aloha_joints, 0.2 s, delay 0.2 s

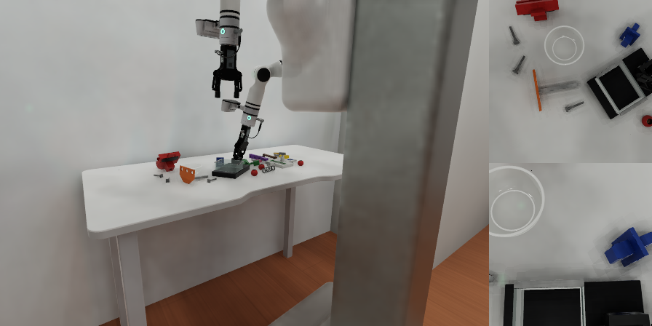R joints 66 115 -138 -56 49 61 35, 377 8 49, 22 14 -96, 52 -85 -1, 44. L joints -95 -51 -26 -116 -107 68 95, 252 137 292, 8 0 -100, 1 -100 0, 62. Camera -428 576 273, 78 -58 -24, -60 -80 0
[-1.661, -0.893, -0.451, -2.027, -1.871, 1.189, 1.662, 1.00, 1.156, 2.004, -2.400, -0.974, 0.858, 1.056, 0.603, 0.70]

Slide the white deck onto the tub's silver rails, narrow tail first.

[-1.661, -0.893, -0.451, -2.027, -1.871, 1.189, 1.662, 1.00, 1.189, 1.991, -2.456, -0.959, 0.914, 1.025, 0.622, 0.37]
